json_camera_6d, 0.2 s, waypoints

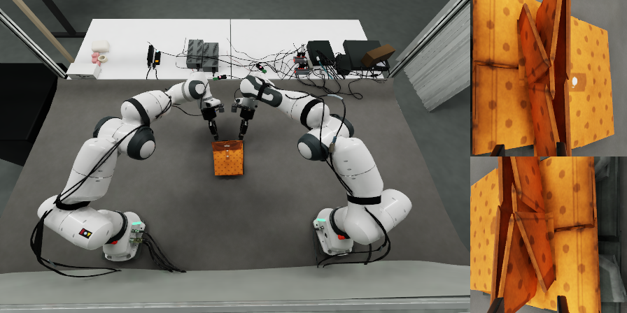R 34 -113 1106, -24 90 36, -2 -37 93, 40. L -109 -111 1104, 25 90 36, 3 37 -93, 40. Camera 1060, 2 -39 -92
{"right": {"position": [0.034, -0.113, 1.106], "rotation": [-0.971, -0.210, -0.111, -0.025, -0.374, 0.927], "gripper": 0.040}, "left": {"position": [-0.109, -0.111, 1.104], "rotation": [0.967, -0.245, -0.064, 0.032, 0.369, -0.929], "gripper": 0.040}}

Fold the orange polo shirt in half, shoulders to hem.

{"right": {"position": [0.040, -0.120, 1.099], "rotation": [-0.969, -0.213, -0.127, -0.032, -0.401, 0.915], "gripper": 0.040}, "left": {"position": [-0.117, -0.118, 1.095], "rotation": [0.966, -0.247, -0.078, 0.027, 0.397, -0.917], "gripper": 0.040}}
